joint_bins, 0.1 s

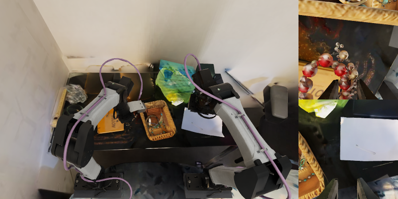R joints 17 77 76 -71 8 28, 278 -190 218, 33 -5 -94, -21 -98 -2, 20. L joints -20 95 70 -63 10 45, 269 120 110, -3 -17 -99, -91 -41 10, 18. Camera -89 30 893, 52 -1 -86, 0 -100 1

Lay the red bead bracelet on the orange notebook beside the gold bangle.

133 132 126 130 129 139 54 131 127 125 131 127 124 0
